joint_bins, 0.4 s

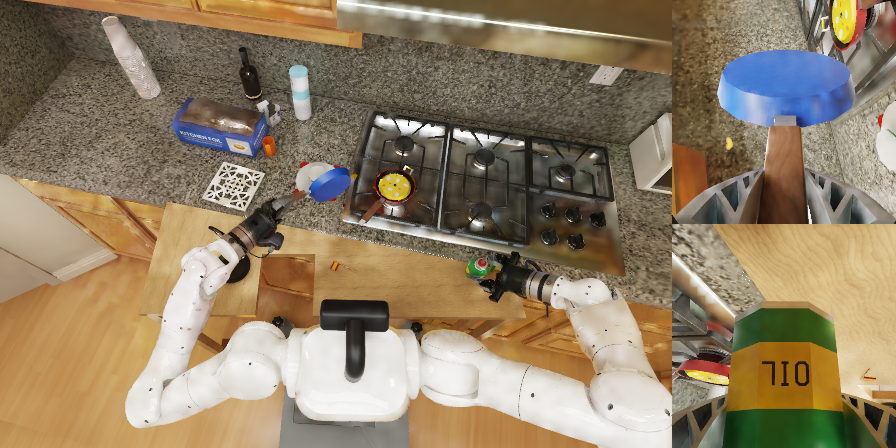R joints -58 41 21 -111 -106 29 -55, 292 -344 119, 49 64 -59, -84 52 -15, 50. L joints 124 -36 -132 -136 22 -21 -28, 431 177 228, 78 -60 -15, -3 21 -98, 22. Camera -111 20 1102, 47 3 -88, 3 -100 -1

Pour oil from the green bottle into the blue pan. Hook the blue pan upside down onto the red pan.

125 113 109 157 134 143 101 22 124 142 122 130 88 149 105 0
